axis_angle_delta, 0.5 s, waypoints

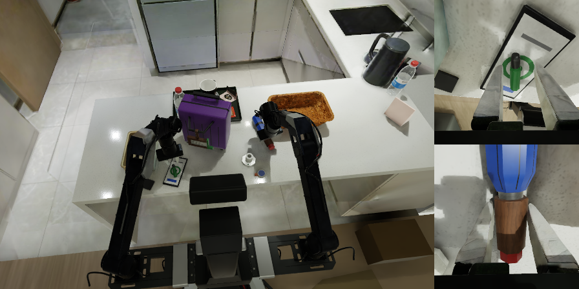R 515 -271 22, 31 -5 -95, 23 -97 13, 35. L 412 178 53, -5 -1 -100, 20 -98 0, 34. Camera -155 9 1018, 55 -3 -83, -9 -100 -2

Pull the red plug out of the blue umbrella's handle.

right position: -0.4 0.3 2.8; rotation: 0.40 0.68 -0.62 0.6; gripper: 0.0
left position: -2.5 -0.9 1.9; rotation: -0.49 -0.57 -0.66 6.2; gripper: 5.0
